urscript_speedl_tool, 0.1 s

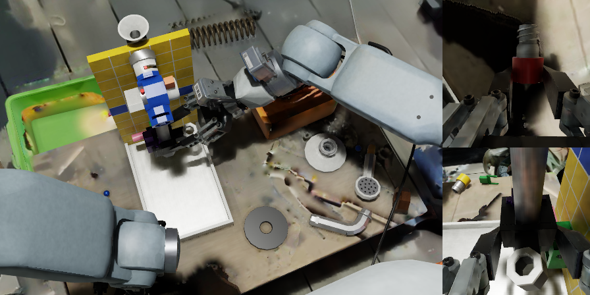R -92 870 383, -82 50 -28, -32 1 95, 50. L -147 960 134, -11 99 0, -1 0 100, 28. Camera 984, 0 92 38, 100 0 0

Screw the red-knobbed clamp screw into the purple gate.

speedl(in_tool([0.000, 0.000, 0.000, 0.00, 0.00, 0.00]), a=5) # right
rq_move(235) # right
speedl(in_tool([0.009, 0.000, -0.072, 0.00, 0.00, 0.00]), a=5) # left
rq_move(255) # left
